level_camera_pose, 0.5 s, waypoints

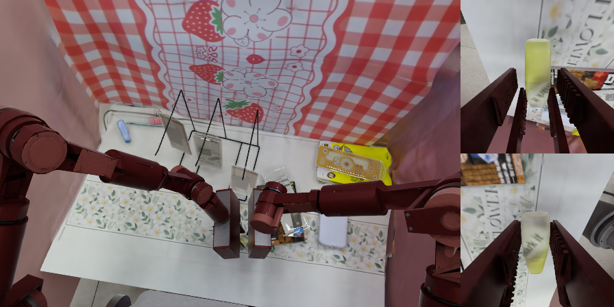R 60 1025 196, -13 98 -16, -3 -17 -99, 25. L 29 1024 196, 31 94 -16, 2 16 99, 39. Camera 1146, 0 91 41, 100 0 0
R515756299487598484497483401025 L507756299531594484502516599039

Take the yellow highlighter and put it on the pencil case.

R515756299487598484497483401018 L506752300531594484502516599076
